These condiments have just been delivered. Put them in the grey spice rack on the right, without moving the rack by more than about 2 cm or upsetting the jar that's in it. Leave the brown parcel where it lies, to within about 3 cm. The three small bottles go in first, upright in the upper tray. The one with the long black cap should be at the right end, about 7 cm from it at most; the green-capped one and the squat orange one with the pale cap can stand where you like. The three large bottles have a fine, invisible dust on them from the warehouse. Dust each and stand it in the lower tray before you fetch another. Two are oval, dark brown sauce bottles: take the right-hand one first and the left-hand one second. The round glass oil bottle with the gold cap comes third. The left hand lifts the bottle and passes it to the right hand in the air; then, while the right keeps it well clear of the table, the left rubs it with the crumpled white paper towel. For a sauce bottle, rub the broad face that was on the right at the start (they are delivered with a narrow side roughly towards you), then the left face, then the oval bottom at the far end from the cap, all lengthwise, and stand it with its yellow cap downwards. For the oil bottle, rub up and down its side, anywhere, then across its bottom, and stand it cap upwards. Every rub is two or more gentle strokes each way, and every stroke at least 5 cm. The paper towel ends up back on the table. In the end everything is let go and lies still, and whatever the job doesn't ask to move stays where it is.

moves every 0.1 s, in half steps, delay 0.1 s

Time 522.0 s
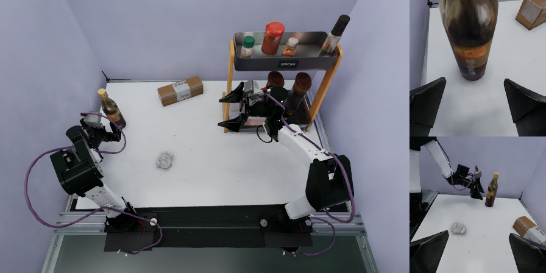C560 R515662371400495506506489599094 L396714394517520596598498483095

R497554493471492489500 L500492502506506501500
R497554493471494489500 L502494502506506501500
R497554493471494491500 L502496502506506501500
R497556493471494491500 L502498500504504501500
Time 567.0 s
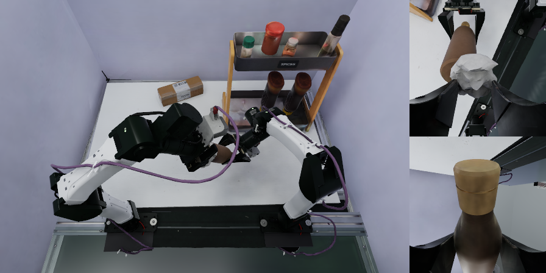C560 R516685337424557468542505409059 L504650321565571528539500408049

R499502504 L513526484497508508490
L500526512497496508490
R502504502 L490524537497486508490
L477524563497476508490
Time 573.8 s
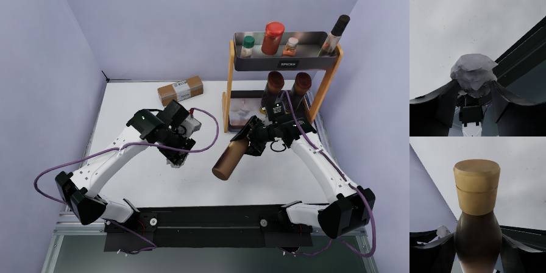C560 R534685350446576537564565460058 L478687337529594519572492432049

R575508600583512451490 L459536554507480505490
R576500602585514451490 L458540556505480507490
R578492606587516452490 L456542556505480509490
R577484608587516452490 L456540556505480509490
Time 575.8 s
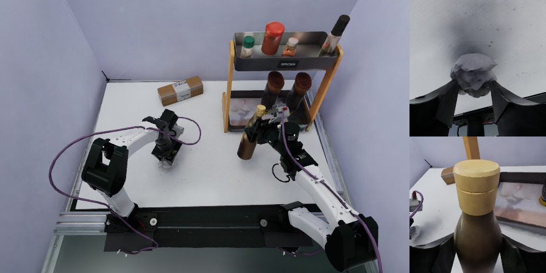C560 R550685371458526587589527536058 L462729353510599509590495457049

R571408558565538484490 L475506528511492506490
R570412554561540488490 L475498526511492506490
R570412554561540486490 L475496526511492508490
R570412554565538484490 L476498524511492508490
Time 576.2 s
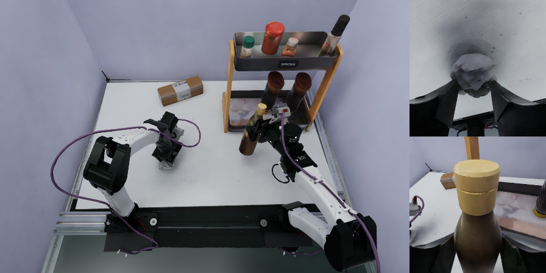C560 R551683373457519588590520539058 L461732353510599509590495457049

R574410555570538483490 L476500524511492508490
R574412555567540485490 L474500522509492508490
R571414550561540488490 L474496522509492508490
R567416546554540491490 L474496522509492508490
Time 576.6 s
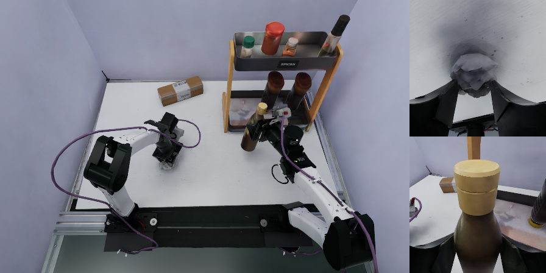C560 R552682375456511589590511543058 L462734354510599510590495457049

R566416539550542494490 L474496522509492508490
R568422540548542494490 L474494522509492508490
R569426538545544495490 L474494522509492508490
R567426537543544497490 L474496522509492508490
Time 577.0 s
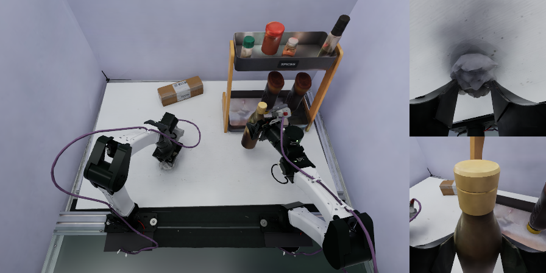C560 R552681376455507589589507544058 L462734354510599510590495457049

R563424537541542499490 L476496520509492508490
R559420534538540502490 L477496518509494508490
R554422531536536506490 L479496519509494508490
R546430526531532507490 L479496517509496508490
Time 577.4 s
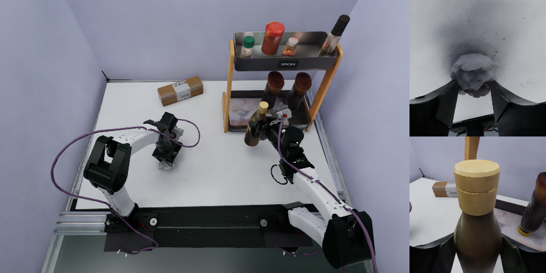C560 R555679378461503592592502539058 L461734354511599510591495458049

R539440521525526506490 L479496517509496508490
R534450516521522506490 L479496517509496508490
R526460512515518505490 L479496517509494508490
R521468510513514504490 L479496517509494510490
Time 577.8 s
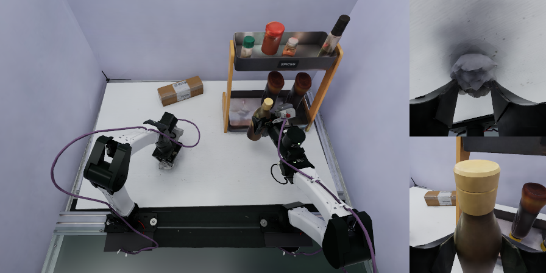C560 R557675379467496594594500533058 L461734354511599510591495458049

R515478507510510504490 L479496517509496508490
R508486503506506503490 L479494517509496508490
R502494500 L479496517509496508490
L479496517509496508490
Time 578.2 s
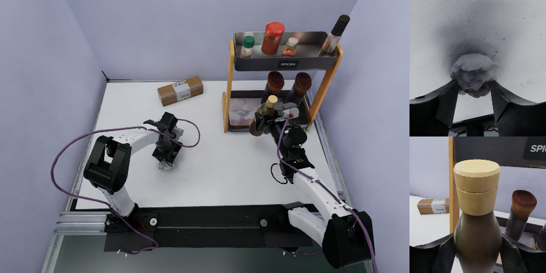C560 R560671381473490596596500527058 L461734354511599510591495458049

R496504499 L479496517509496508490
R494504497 L479496517509496510490
R494504497 L479496517509496510490
R494504497 L479494517509496508490
R496504499 L479494517509496508490
R498504500 L479494517509496508490
R498504500 L479496517509496508490
R498504500 L479494517509496508490
R490494527502498498490 L479494517509496508540
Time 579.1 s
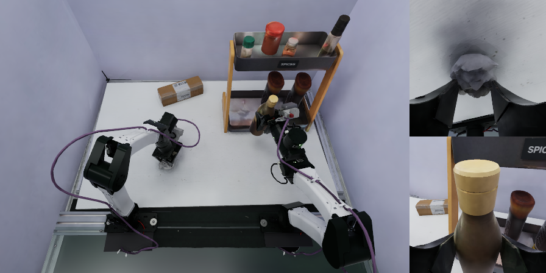C560 R560671381474490596596500527058 L461734354511599510591495458049

R485484554508500499490 L479494517509496510540
R482472570512500498490 L479494517509496510540
R480448584522500500490 L486490512505496505511
R478416586535500500490 L494488509504498503507
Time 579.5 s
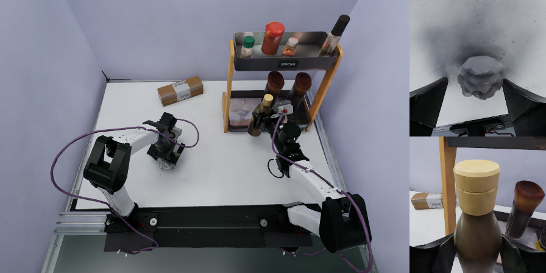C560 R559680389474499596596500527058 L459734355507599513591499460092

R478400584540500501490 L497488506
R476420583536500500490 L501464504
R475446579531500499490 L504440503
R476466571525500498490 L506426503
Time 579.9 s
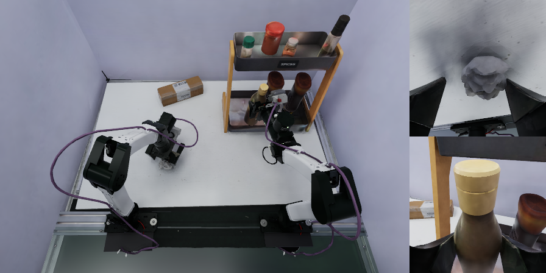C560 R556677402473491596596499527058 L458733356505599513592500460095

R478496557514500498490 L504436501
R483510542506500499490 L501454494
R485510532504500499490 L500474490
R484510534500500500490 L499482492
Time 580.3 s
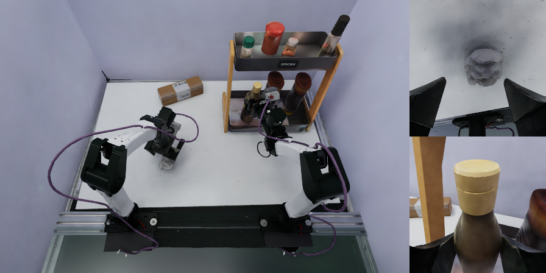C560 R553687408473496596596499527058 L458727357506599514592500460095

R484504536498500500490 L503482496
R484498536498500502490 L502482498
R485496530498500502490 L504482501
R486500524496500501490 L504484503
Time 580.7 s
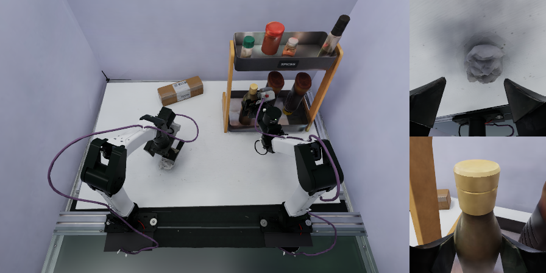C560 R552692412472501596596499528058 L458726356505599513592500460095

R489504518 L504490501
R491502515 L502498498
R492498511 L502502498
R492494511506502503490
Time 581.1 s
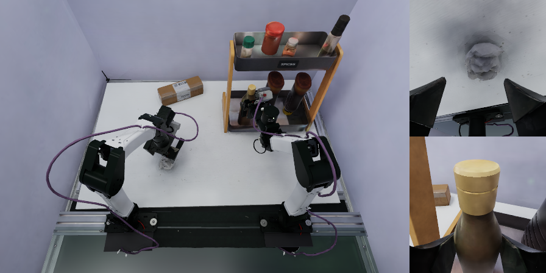C560 R551696413472505596596500528058 L458725357506599515592500460095

R492494509506502503490
R494500509
R495506507
R495506505
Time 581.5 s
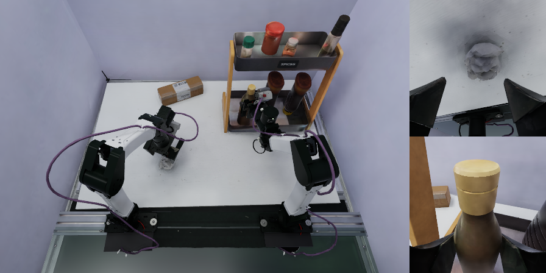C560 R551696414472502596596500528058 L458725357506599515592500460095

R495504503
R496506501
R496506501
R496506501
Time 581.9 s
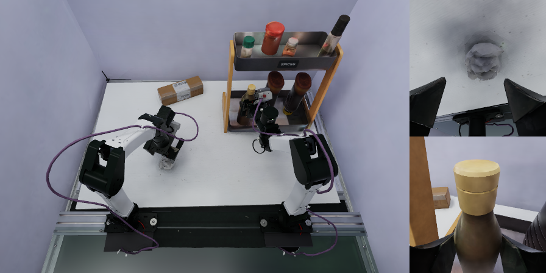C560 R551696414472502596596500528058 L458725357506599515592500460095

R496506501
R496506501
R498504500
R498504500
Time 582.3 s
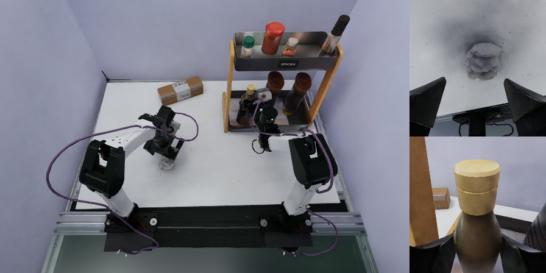C560 R551696414473501596596500527058 L458725357506599515592500460095

R500506500
R500504500
R500504500
R500504500
R500504500
R500504500
R500504500498498500537 L500476500
R500504500498498500537 L500448500
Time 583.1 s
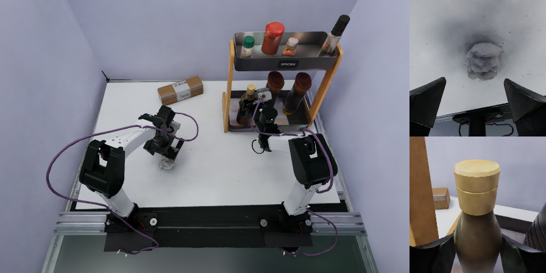C560 R551696414473501596596500527060 L458725356506599514592500460095

R500504500498498500534 L500422500
R501522494492500497500 L500406500
R508514477488500496500 L495402491
R512496462488500496500 L493402483
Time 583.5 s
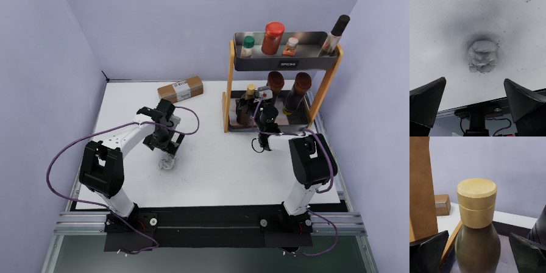C560 R550692415473496596596500527094 L459714359506598516592500460095

R519492434488500496500 L491428478
R527494413490500496500 L491456478
R527516411488500496500 L491480478
R525538421485500495500 L493486483
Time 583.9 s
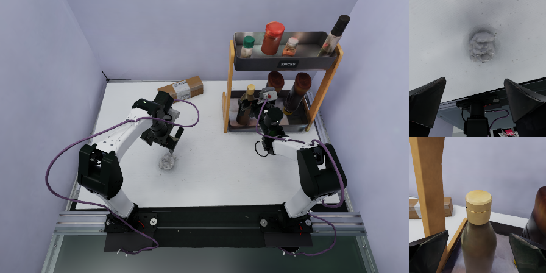C560 R553684406473493596596500527094 L459707358506599515592500460095

R519550434483500495500 L496486489
R517554444483500495500 L497486491
R516550452485500495500 L499486496
R515546458487500496500 L500488498
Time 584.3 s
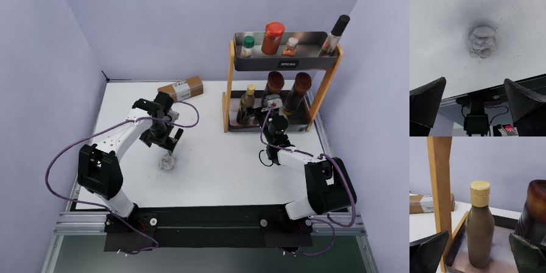C560 R554685399473495596596500527094 L458706357505599513592500460095

R514544462487500496500 L500490502
R512544465487500496500
R513542468487500496500
R513544470487500496500
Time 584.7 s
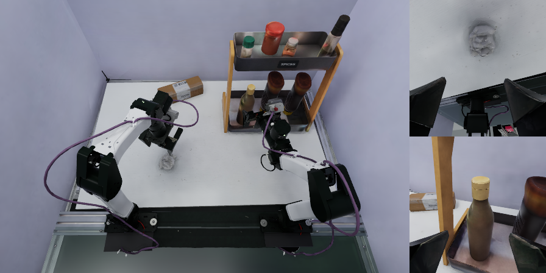C560 R555685394473495596596500527094 L458705357506599514592500460095

R513546468485498495500
R512546474485500495500
R510546479485500495500
R507546485487500496500
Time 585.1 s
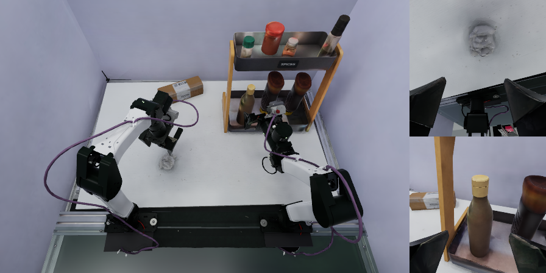C560 R556685392473495596596500527094 L458705357506599514592500460095

R507548485485500495500
R507548485485500495500
R506548487487500496500
R506542489487500496500
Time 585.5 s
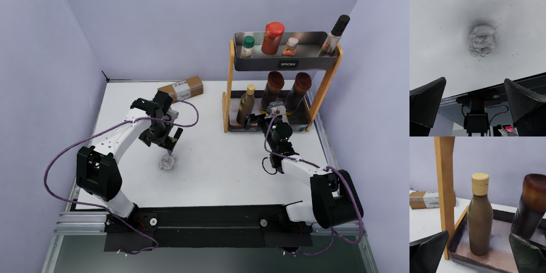C560 R556687392473497596596500527094 L458705357506599514592500460095

R505524493492500497500
R502510498
hold
hold
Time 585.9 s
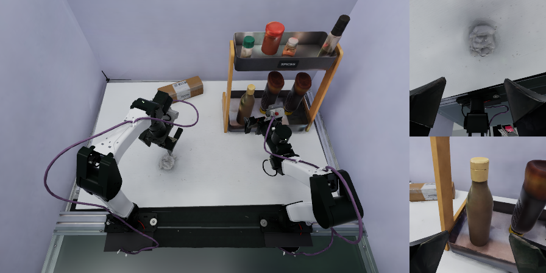C560 R557691390473502596596501527094 L458705357506599514592500460095

hold
hold
hold
hold
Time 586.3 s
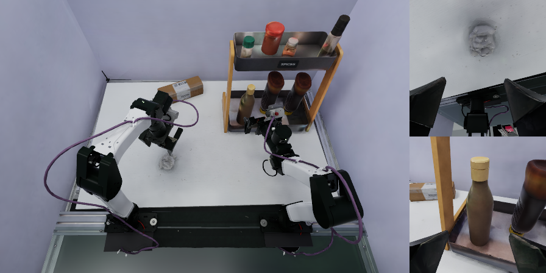C560 R557691390473502596596501527094 L458705357506599514592500460095

hold
hold
hold
hold
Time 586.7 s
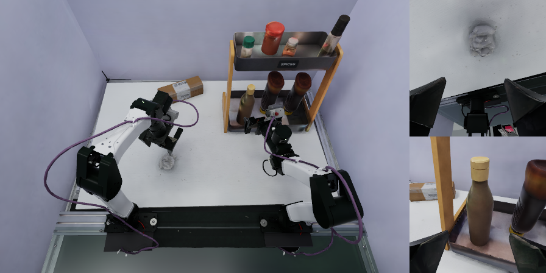C560 R557691390473502596596501527094 L458705357506599514592500460095

hold
hold
hold
hold
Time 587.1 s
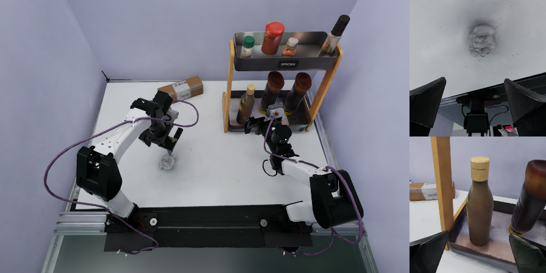C560 R557691390473502596596500527094 L458705357506599514592500460095

done
